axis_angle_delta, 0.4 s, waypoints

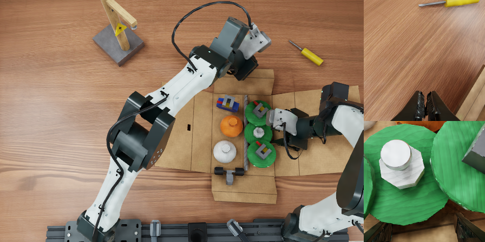R 272 -225 18, 12 59 -80, 98 -18 1, 57. L 474 -162 83, 37 -60 -71, -84 -54 2, 0. Camera 20 2 890, 32 4 -95, -1 -100 -5

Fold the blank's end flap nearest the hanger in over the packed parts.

right position: -0.2 -0.9 -0.7; rotation: -0.88 0.46 -0.16 3.4; gripper: 5.7
left position: -0.3 0.0 -0.1; rotation: 0.20 -0.38 0.90 2.9
